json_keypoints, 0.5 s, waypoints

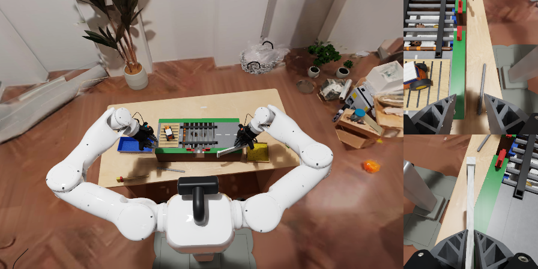R 408 -197 169, -16 53 -84, 95 30 0, 8. L 403 216 242, -2 -50 -87, -100 5 0, 28. Camera -173 -20 1273, 52 0 -86, -4 -100 -2
{"right": {"points": [427.9, -260.0, 269.5, 395.1, -201.1, 169.3, 421.6, -192.8, 169.3]}, "left": {"points": [406.2, 275.6, 345.7, 379.4, 216.6, 241.9, 427.1, 214.4, 241.8]}}

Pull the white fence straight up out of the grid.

{"right": {"points": [428.7, -261.1, 259.9, 399.7, -201.3, 159.5, 418.8, -195.4, 159.5]}, "left": {"points": [406.2, 275.4, 345.7, 379.3, 216.5, 241.9, 427.2, 214.3, 241.8]}}
